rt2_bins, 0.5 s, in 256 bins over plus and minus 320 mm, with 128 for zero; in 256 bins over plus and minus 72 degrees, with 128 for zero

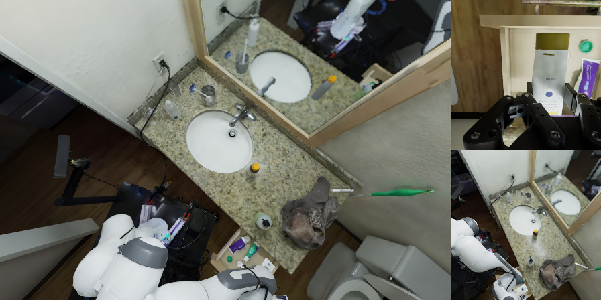R 569 -9 50, 0 0 -100, -93 38 0, 47. Camera 293 329 1001, -8 22 -97, 94 34 0

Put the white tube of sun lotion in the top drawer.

0 132 128 99 128 128 128 235
